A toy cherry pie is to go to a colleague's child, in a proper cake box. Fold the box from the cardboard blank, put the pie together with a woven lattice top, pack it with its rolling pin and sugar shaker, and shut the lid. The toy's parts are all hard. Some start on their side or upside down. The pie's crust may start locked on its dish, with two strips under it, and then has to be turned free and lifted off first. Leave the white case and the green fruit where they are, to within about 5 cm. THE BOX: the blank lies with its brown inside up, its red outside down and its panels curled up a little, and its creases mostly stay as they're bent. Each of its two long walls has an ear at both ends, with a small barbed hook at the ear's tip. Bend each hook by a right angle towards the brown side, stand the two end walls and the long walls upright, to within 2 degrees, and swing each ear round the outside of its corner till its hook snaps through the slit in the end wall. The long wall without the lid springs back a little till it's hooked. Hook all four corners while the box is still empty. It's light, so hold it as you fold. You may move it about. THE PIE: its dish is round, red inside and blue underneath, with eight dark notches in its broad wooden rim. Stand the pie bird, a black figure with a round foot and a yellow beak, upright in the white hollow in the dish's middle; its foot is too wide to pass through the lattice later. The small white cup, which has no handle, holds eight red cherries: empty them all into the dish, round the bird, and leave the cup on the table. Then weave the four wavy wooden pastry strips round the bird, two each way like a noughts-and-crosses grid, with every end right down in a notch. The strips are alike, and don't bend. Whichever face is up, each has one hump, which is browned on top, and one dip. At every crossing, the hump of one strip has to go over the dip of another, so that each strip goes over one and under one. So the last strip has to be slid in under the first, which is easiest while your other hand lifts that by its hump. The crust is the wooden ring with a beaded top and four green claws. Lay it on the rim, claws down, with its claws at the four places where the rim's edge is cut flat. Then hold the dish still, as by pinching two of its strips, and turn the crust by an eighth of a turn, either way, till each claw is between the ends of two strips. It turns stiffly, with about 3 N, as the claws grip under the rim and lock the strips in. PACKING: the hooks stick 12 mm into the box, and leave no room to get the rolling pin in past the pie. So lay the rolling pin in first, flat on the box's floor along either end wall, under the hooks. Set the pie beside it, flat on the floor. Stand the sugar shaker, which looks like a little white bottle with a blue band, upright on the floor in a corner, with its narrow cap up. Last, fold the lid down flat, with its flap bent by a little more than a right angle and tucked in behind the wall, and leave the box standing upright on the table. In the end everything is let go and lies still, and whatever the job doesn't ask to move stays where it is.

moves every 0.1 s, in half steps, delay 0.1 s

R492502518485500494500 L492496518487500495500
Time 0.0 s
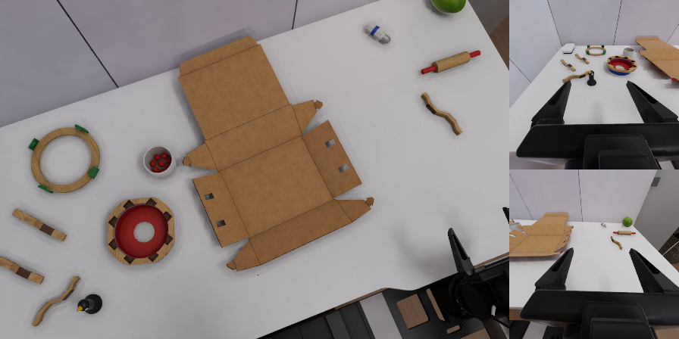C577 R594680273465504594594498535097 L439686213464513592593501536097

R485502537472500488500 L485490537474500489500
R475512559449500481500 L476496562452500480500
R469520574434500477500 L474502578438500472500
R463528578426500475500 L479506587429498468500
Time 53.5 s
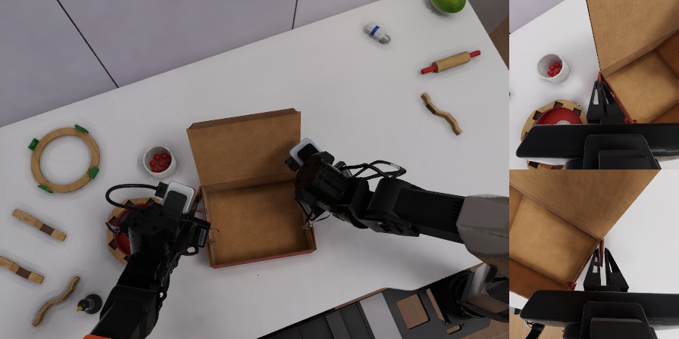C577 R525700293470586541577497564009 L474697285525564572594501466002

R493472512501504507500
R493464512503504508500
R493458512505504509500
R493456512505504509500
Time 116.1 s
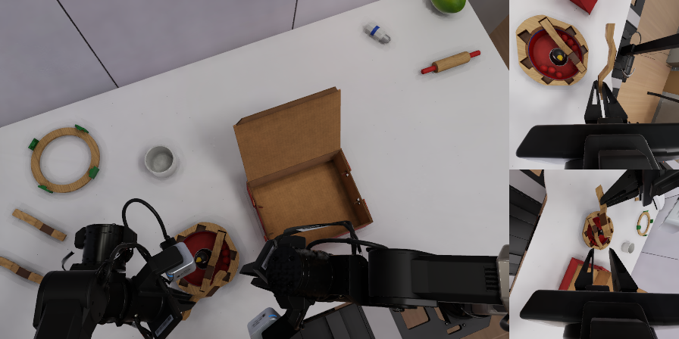C577 R497674248434575504438443553026 L476688238556583494554458427006

R480506476551478519500 L499496502
R480510476550482516500 L499496502
R480512476548484516500 L499496502
R484512480534488512500 L499496502
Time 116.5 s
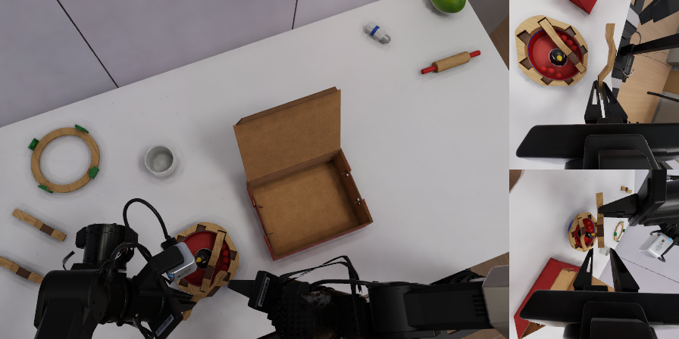C577 R493675245424561520441421518028 L476688238556583494554458427006

R491512485521492507500
R496506494510498502500
R499504497
hold
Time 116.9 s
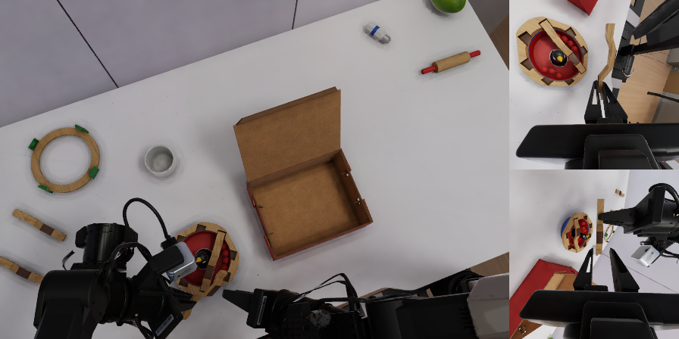C577 R491676242420555524444417505028 L476688238556583494554458427006

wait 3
R492506503499498502500
R484512506497496503500
R476520510497496503500
R473524513497498501500
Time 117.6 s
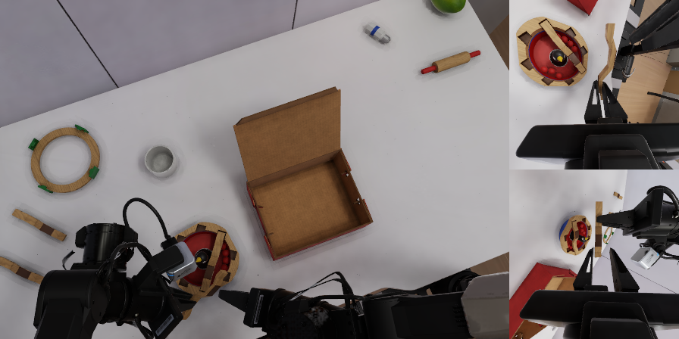C577 R489677243419554522446416505028 L476688238556582494554458427006

R474524511
R475522509
R480514507
R485510505
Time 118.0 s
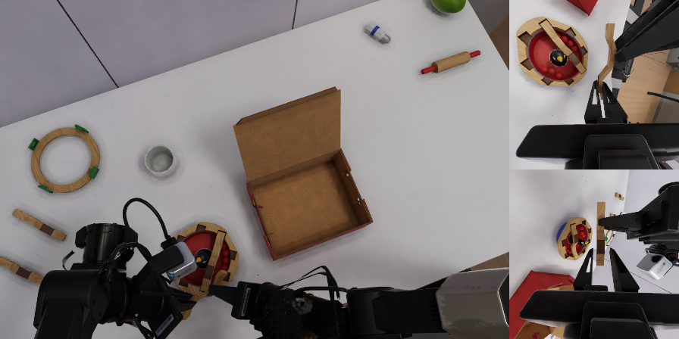C577 R485681244419554521446416506028 L476688238556582494554458427006

R494506504500500500472
R497500503500500500472
R499498502500500500486
R499498502500500500488
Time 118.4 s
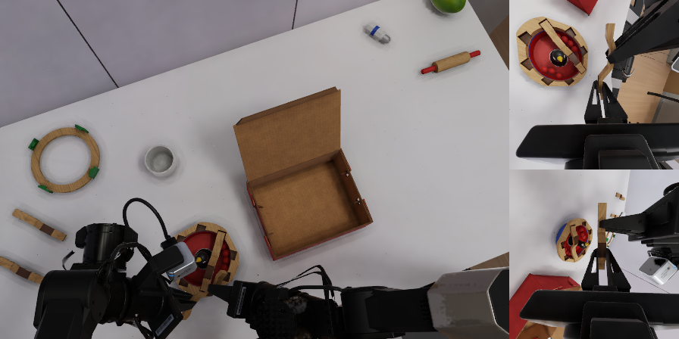C577 R483682244419554521445416506013 L476688238556582494554458427006

R497498501499500502488
R499498502499500502488
hold
hold
hold
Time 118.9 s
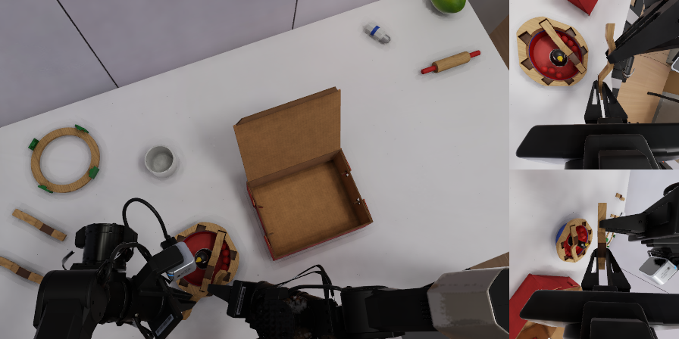C577 R483682244419554521445416506013 L476688238556583494554458427006

hold
L500500500500500500519
L500500500500500500519
L497498501500500500513
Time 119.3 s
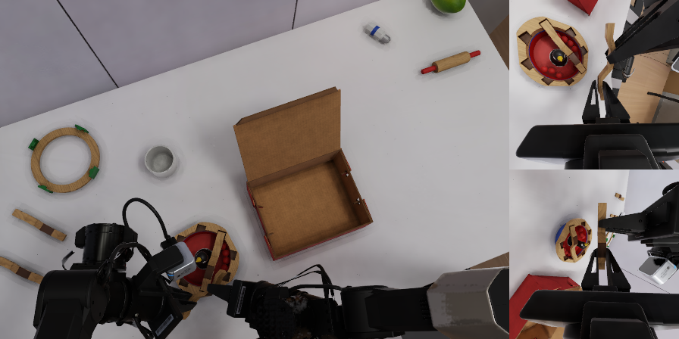C577 R483682245418554521446416506013 L476688238556582494554458427016

L497498501
L486482503
L473466502
L448466511508504506500
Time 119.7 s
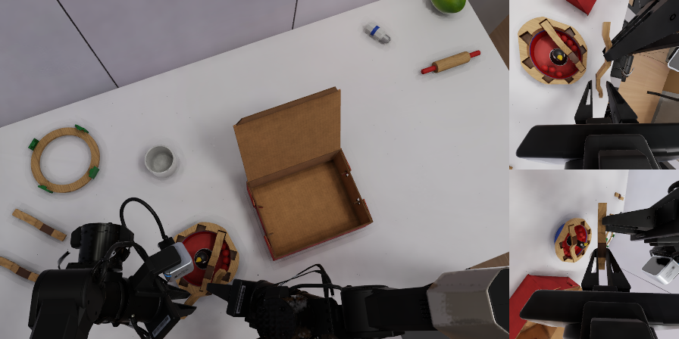C577 R483682245418554521446416506013 L475685238556582494553458426023

L427474513512510512500
R500506504486508496490 L402502517519522523500
R502510510474518495490 L387526522526532531500
R501512518458530496490 L382538522522534531500
